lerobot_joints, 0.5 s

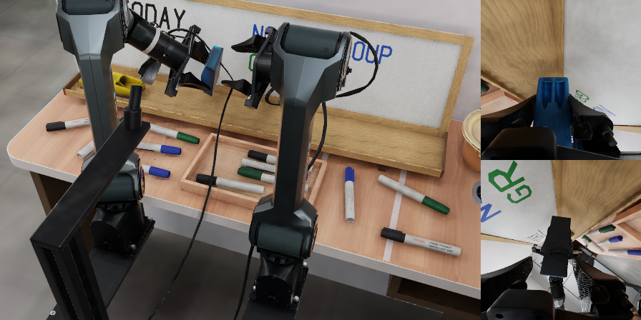R joints -2 103 -54 87 68 11, 340 68 168, 21 93 -30, -80 -2 -60, 72. L joints 22 103 -61 -57 63 -23, 371 141 107, 39 -65 -65, 87 2 50, 50. Camera -516 -281 765, 68 27 -68, 36 -93 0
{"right_j1.pos": -2.3, "right_j2.pos": 103.3, "right_j3.pos": -54.1, "right_j4.pos": 86.8, "right_j5.pos": 67.8, "right_j6.pos": 11.2, "right_grip.pos": 72, "left_j1.pos": 22.0, "left_j2.pos": 103.0, "left_j3.pos": -60.7, "left_j4.pos": -57.4, "left_j5.pos": 62.9, "left_j6.pos": -23.0, "left_grip.pos": 50}

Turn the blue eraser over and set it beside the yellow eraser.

{"right_j1.pos": -2.5, "right_j2.pos": 90.4, "right_j3.pos": -46.2, "right_j4.pos": 68.6, "right_j5.pos": 60.0, "right_j6.pos": 30.2, "right_grip.pos": 59, "left_j1.pos": 14.8, "left_j2.pos": 95.6, "left_j3.pos": -68.0, "left_j4.pos": -27.0, "left_j5.pos": 57.3, "left_j6.pos": -54.1, "left_grip.pos": 8}
